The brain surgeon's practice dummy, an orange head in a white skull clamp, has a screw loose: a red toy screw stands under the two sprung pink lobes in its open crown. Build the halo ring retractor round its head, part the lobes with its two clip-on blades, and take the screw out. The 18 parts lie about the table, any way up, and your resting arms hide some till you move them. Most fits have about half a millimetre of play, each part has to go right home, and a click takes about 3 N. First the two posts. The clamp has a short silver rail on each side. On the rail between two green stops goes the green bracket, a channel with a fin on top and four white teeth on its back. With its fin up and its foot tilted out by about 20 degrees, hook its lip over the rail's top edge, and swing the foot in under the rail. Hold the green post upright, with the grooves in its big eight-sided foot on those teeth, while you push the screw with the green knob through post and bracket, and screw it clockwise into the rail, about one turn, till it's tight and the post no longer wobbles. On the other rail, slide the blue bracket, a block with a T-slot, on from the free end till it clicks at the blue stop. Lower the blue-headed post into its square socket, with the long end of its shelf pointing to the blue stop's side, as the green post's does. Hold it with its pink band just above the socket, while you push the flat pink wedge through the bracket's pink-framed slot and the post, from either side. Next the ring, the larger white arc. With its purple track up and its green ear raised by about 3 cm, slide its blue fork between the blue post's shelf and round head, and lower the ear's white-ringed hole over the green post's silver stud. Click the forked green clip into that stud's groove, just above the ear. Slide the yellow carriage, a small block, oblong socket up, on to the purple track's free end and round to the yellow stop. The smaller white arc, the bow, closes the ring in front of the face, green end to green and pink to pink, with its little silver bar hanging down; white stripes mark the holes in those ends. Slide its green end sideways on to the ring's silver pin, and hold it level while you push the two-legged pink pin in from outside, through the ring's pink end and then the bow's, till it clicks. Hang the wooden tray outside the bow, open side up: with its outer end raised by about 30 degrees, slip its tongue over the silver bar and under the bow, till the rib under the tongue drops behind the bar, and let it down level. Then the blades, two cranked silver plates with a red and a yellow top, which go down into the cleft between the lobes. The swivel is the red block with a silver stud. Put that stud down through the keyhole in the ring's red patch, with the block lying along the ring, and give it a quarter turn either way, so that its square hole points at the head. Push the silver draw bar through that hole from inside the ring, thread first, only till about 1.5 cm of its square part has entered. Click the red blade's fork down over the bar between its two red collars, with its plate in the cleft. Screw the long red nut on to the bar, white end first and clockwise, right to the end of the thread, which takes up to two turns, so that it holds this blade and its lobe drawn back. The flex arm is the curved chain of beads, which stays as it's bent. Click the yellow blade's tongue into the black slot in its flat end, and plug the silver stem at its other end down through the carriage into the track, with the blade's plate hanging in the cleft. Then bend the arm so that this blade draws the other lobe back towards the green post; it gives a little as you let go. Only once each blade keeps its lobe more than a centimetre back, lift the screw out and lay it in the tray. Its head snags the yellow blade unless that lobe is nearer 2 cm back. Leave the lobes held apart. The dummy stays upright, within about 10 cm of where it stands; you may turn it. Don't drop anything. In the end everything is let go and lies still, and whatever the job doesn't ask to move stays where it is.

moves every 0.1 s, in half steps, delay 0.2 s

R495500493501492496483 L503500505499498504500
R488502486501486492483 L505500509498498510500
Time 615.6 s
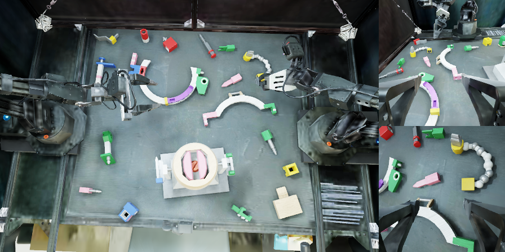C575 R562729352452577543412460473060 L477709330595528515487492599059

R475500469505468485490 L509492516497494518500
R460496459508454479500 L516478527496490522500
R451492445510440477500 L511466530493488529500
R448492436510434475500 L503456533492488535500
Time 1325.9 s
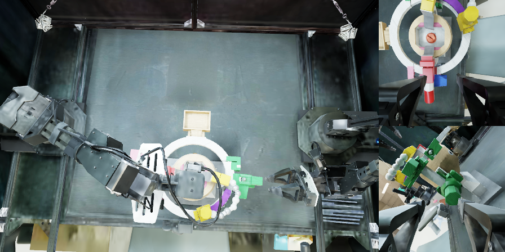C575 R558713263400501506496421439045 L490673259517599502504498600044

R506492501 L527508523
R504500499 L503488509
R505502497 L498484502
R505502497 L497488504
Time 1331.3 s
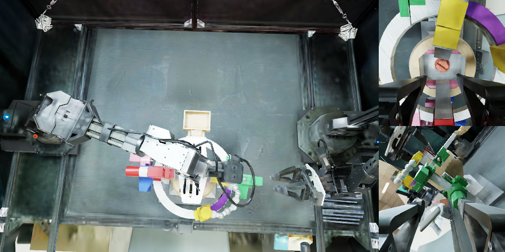C575 R560710264400501505496421438045 L504697267509600500505500600044

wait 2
L500504500
L500512498
L502514498
L503516496
L503514496
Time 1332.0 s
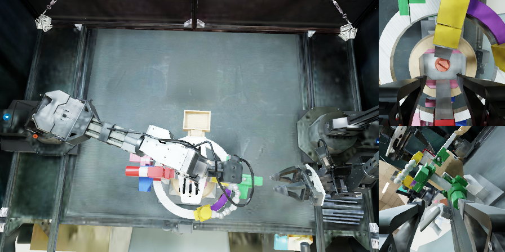C575 R560710264400501505496421438045 L503698268508600500505500600044

L503514496
L503512496
L500516498
L500514498
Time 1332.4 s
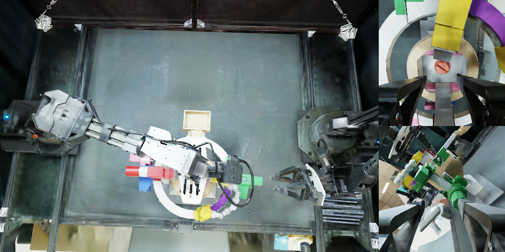C575 R560710264400501505496421438045 L504701267508600500505500600044

L500514498
L503514496
L503514496
L500516498
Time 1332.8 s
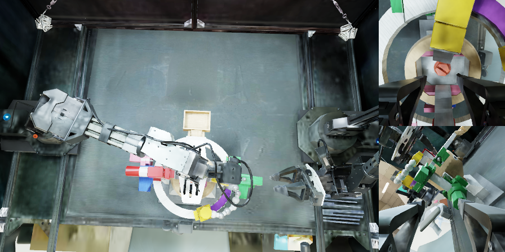C575 R560710264400501505496421438045 L504703267508600500505500600044

L500518498
L500514498
L500514498
L503516496
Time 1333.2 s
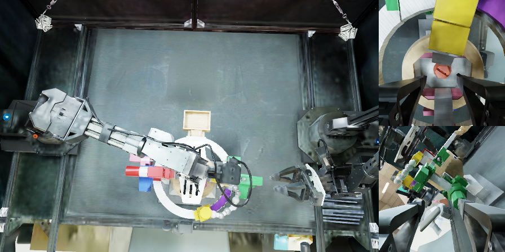C575 R560710264400501505496421438045 L504706267508600500505500600044

L503514496
L500514498
L500514498
L500516498
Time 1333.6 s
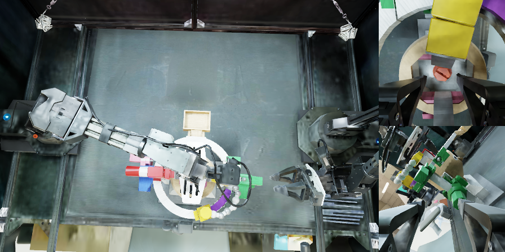C575 R560710264400501505496421438045 L504708267508600500505500600044

L503516496
L503514496
L500514498
L500500500
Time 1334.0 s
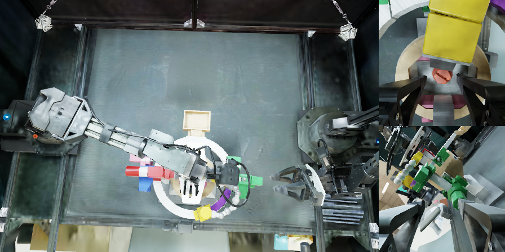C575 R560710264400501505496421438045 L504710267509600500505500600044

L500500500
hold
hold
hold
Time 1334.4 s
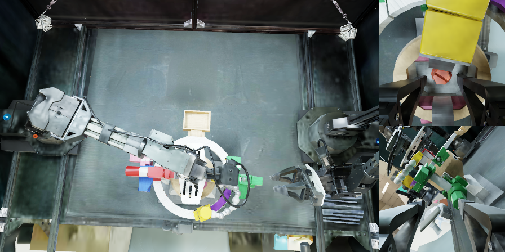C575 R560710264400501505496421438045 L503711267509600499506500600044

L504500499
L505502497
L507502495
L507506495
L507512493
L507516493
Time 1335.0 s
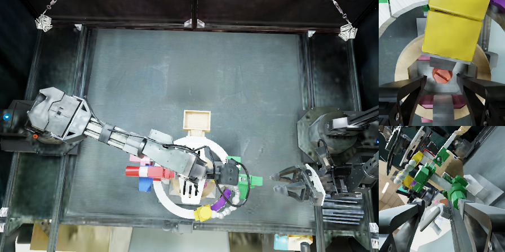C575 R560710264400501505496421438045 L503710267509600500505500600044

L507518493
L505522493
L505522493
L503522494
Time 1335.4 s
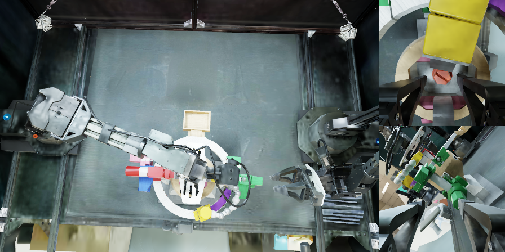C575 R560710264400501505496421438045 L504710267510600499505500600044

L501522494
L501520494
L501522494
L501520494
L501516494
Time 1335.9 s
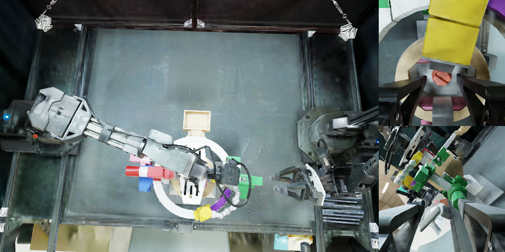C575 R560710264400501505496421438045 L504710267510599499505500600044

L501514496
L501514496
L500500500500500500500
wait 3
L500502500500500500460
L500500500500500500460
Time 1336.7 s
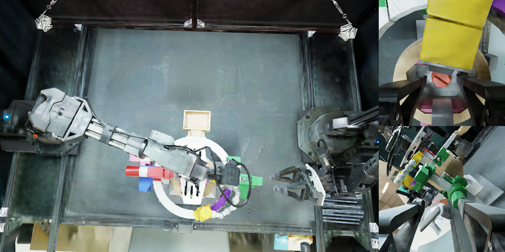C575 R560710264400501505496421438045 L504711267510600499505500600044

L500502500500500500469
L500502500500500500474
L500502500500500500474
L500500500500500500474
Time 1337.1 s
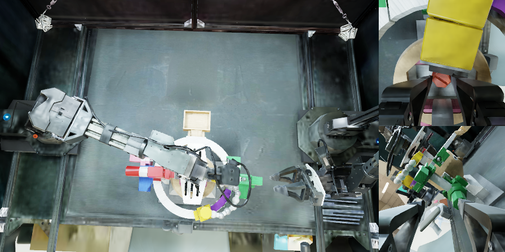C575 R560710264400501505496421438045 L504711267510600500505500600026

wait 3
L500494500
L500488500
L500488500
L502484498
L502482498
L502484498
L502484498
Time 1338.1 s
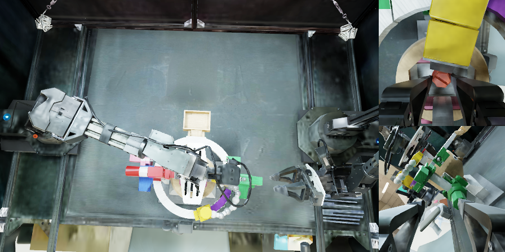C575 R560710264400501505496421438045 L504709267510600500505500600026

L502484498
L502488498
L502488498
L502486498
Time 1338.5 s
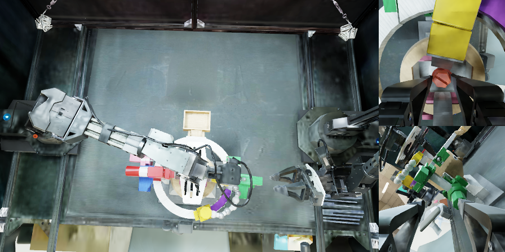C575 R560710264400501505496421438045 L504706267510599500505500600026

L504488499
L505488497
L502486498
L502486498
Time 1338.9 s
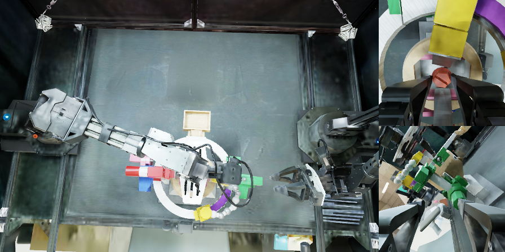C575 R560710264400501505496421438045 L504704267510600500505500600026

L502486498
L505486497
L505490497
L502494498
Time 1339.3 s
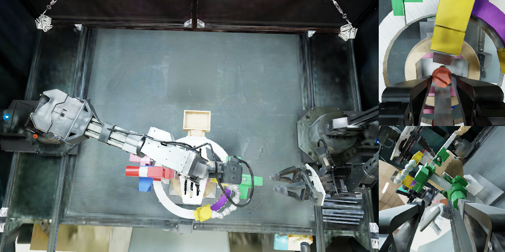C575 R560710264400501505496421438045 L504702267510600500505500600026

hold
hold
hold
hold
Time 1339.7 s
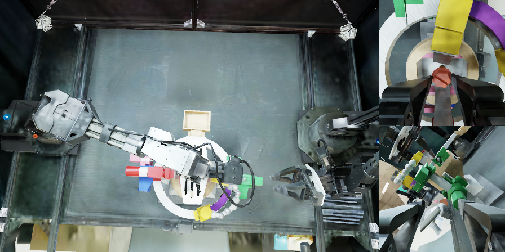C575 R560710264400501505496421438045 L504701267510600500505500600026

L502498498
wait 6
L500498500
L500498502
hold
hold
hold
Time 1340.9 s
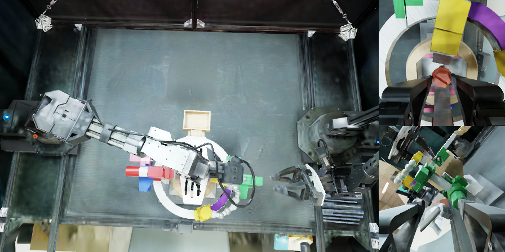C575 R560710264400501505496421438045 L505701267510600500505500600026

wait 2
L500494500
L500488502
L500484500
L502486500
L502486500
L502488500
L502486500
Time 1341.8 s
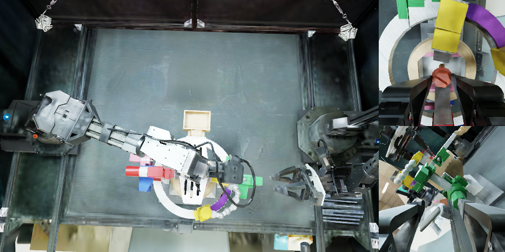C575 R560710264400501505496421438045 L505698267510600500505500600026

L502486500
L502486500
L502488500
L502486500
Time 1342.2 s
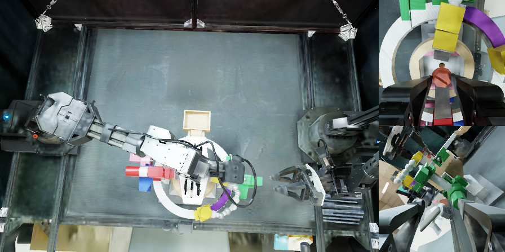C575 R560710264400501505496421438045 L505695267510600500505500600026

L502488500
L500488500
L500486500
L502488500
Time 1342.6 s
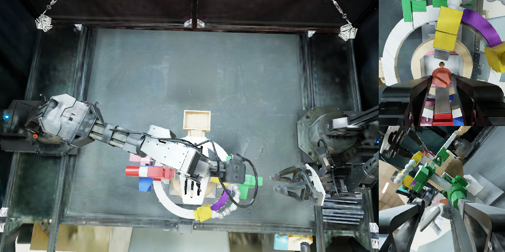C575 R560710264400501505496421438045 L505693267510600500505500600026

L502492500
L502498500
hold
hold
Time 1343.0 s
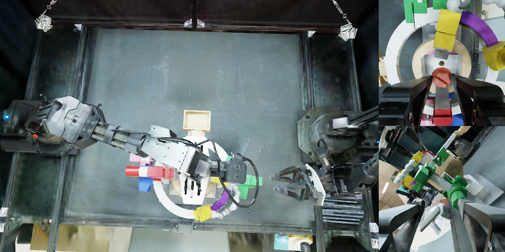C575 R560710264400501505496421438045 L505691267510599500505500600026

hold
L502496511494504499490
L505492521490510498490
L506480546479520490490
L505460566469526482490
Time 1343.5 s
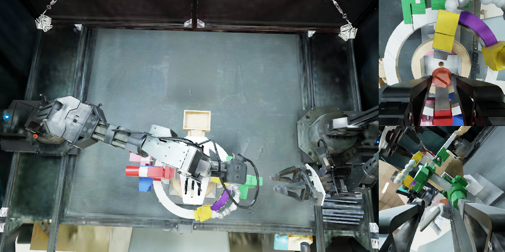C575 R560710264400501505496421438045 L505692267509600498508502600026

L503452576461530469490
L501456575458532460490
L502466557457532454490
L501476541459530452490
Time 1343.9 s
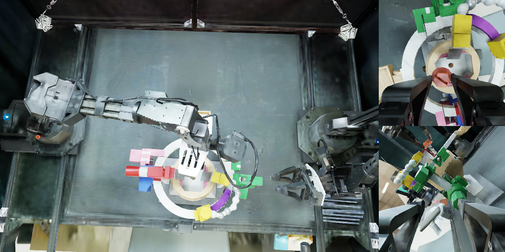C575 R560710264400501505496421438045 L507687280520594474530519593026

L500486545467520444490
L499488555472510438490
L492494582483490434490
L484506605491476436490
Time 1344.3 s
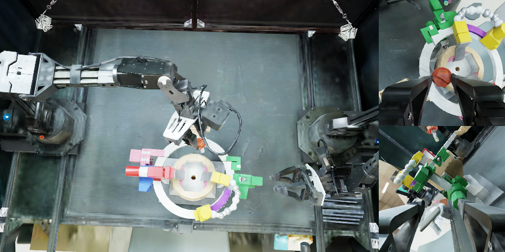C575 R560710264400501505496421438045 L508684289543576451553523582026

L479520598498470451490
L476534579501472468490
L483544540500482486490
L489544516497490493490
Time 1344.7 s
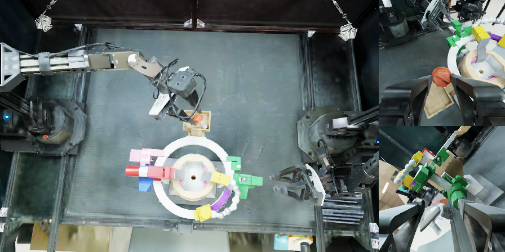C575 R560710264400501505496421438045 L505686306571557458547506588026

L493538503
L496530501
L496520499
L498514500
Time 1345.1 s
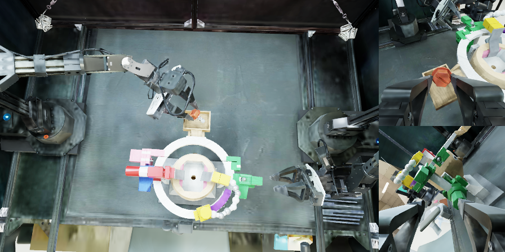C575 R560710264400501505496421438045 L504691308575554461545504589026

L498514500
L496514499
L496514499
L496514499
L498512500
L498512500
L498512500
L498512500
L498510500
L498510500
L498512500
L498510500
L498512500
L498510500
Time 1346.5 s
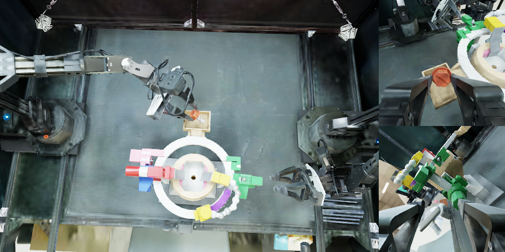C575 R560710264400501505496421438045 L504692308575553461544505590026

L498510500
L498510500
L498510500
L498510500
L498508500
L500506502
L500506500
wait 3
L500510498
L500516498
L500516498
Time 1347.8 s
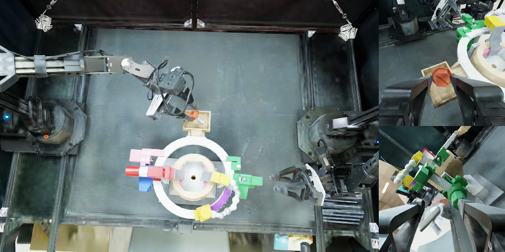C575 R560710264400501505496421438045 L504693308575554461544505590026

L500516498
L500518498
L500516498
L500514498
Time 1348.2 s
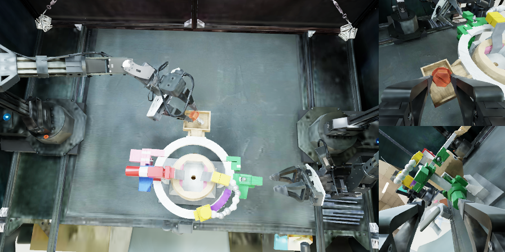C575 R560710264400501505496421438045 L504695308575554461544505590026

L500512498
L500514498
L500514500
L500512498
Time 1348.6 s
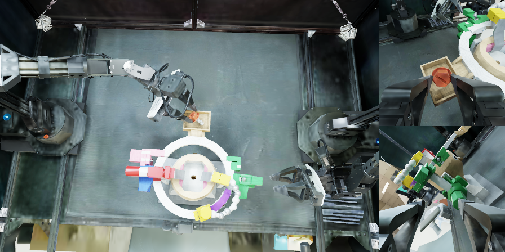C575 R560710264400501505496421438045 L504697308575554461544505590026

L500506498
L500504498
L500506498
L500506498
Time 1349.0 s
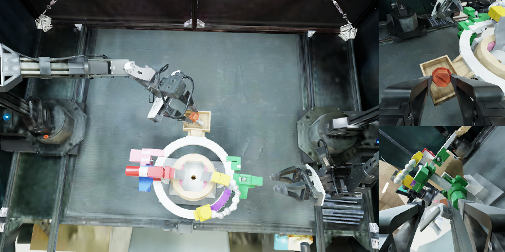C575 R560710264400501505496421438045 L504699308575554461543505590026

hold
hold
L498504498
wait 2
L500502498500502502514
L500502498500502502513
L500500500500500500511
hold
L502496500
L500496498
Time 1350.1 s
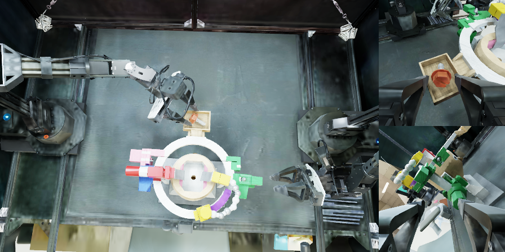C575 R560710264400501505496421438045 L504699308574554460544506590038

hold
hold
L500496500
L500496500
L500496500
L500496498
L500496500
L500496500
L500496498
L500496498
L500496498
L500496500
L500496498
L500496500
L500496500
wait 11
L496496501
L493494505
L480486511
L469482517
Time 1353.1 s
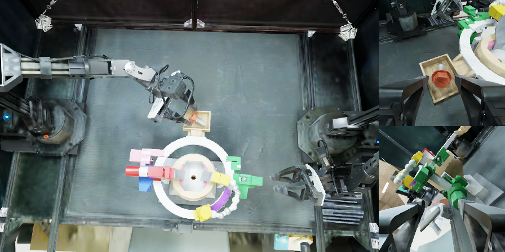C575 R560710264400501505496421438045 L504698308575554460544505590038

L439458536
L416436551
L415424557
L424428554
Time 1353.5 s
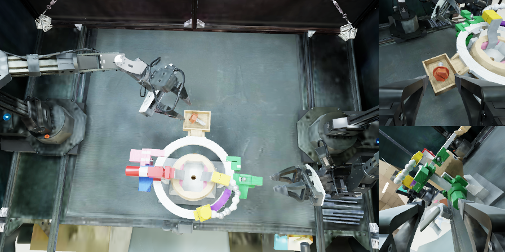C575 R560710264400501505496421438045 L495690313575553460544504590038

L447448538
L467458529
L485478514
L497490508
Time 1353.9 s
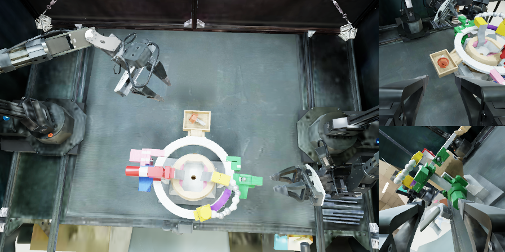C575 R560710264400501505496421438045 L485680320575554460544505590038

L503498505
L505500505
L505498505
L505498505
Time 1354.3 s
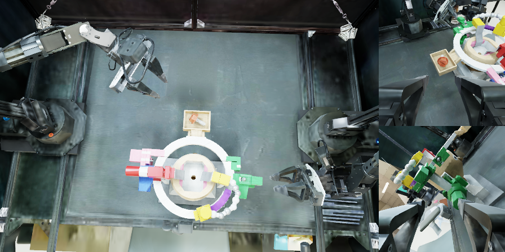C575 R560710264400501505496421438045 L483678321574554460545505589038

L503502505
L503502505
L503502505
L504502503
L504502503
L504502503
L504502503
L504502503
L504502503
L504504503
L504504503
hold
